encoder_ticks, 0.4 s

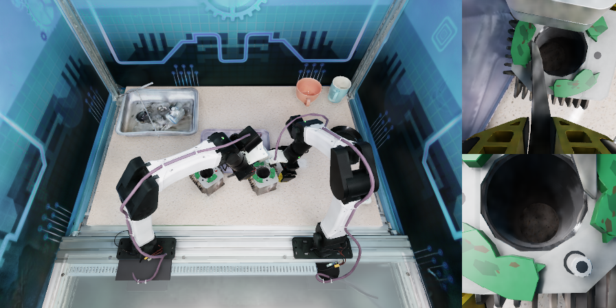R joints 13 104 68 -58 -29 -97, 278 -160 66, -17 47 -87, 95 32 -1, 72. L joints -54 105 87 -51 3 6, 242 -47 136, 17 -32 -93, -88 -47 0, 17. Camera -169 2 960, 50 1 -86, 0 -100 -1
2191,3231,2825,1384,1719,947,72,1432,3245,3043,1465,2085,2120,17

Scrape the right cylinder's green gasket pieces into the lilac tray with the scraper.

2191,3237,2819,1389,1737,943,47,1504,3246,3032,1518,2079,2164,0
